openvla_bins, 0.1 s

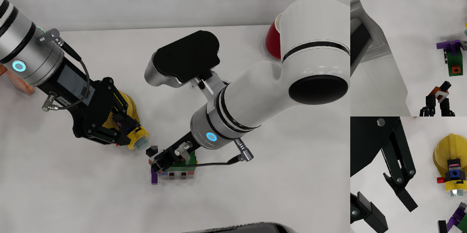R -14 69 607, -42 38 83, 71 -44 56, 29. L -72 18 532, 58 55 60, 23 -82 53, 22. Camera 775, 0 -43 -90

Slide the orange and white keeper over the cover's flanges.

125 126 125 135 119 119 78 128 128 128 128 128 128 90
